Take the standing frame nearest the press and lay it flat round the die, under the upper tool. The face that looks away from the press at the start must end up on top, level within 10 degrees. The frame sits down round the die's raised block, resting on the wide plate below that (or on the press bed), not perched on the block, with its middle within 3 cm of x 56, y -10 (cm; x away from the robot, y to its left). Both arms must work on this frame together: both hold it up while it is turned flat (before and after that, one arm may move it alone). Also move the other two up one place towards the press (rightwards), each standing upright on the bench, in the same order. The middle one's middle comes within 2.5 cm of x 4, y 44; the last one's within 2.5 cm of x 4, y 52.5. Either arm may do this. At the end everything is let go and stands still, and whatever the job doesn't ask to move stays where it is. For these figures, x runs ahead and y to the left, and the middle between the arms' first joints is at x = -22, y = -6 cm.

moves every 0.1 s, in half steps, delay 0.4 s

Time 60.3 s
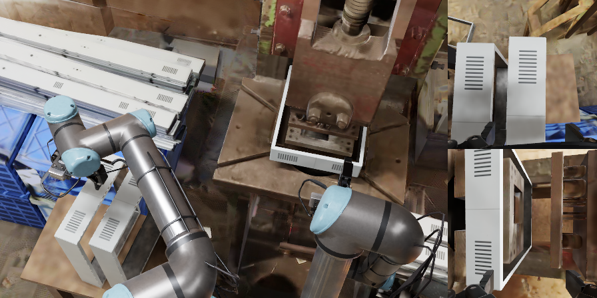C558 R596868467525524594505403523087 L407838434498600494407500536085

hold
hold
hold
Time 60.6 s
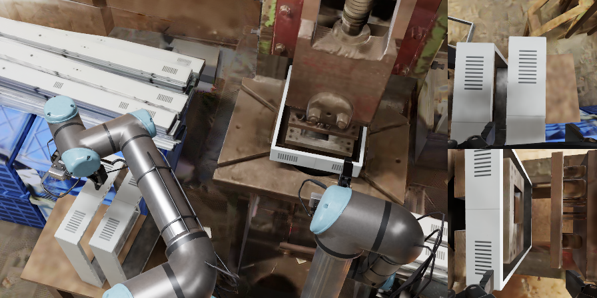C558 R596868467525524594505403523087 L407838434498600494407500536085

done
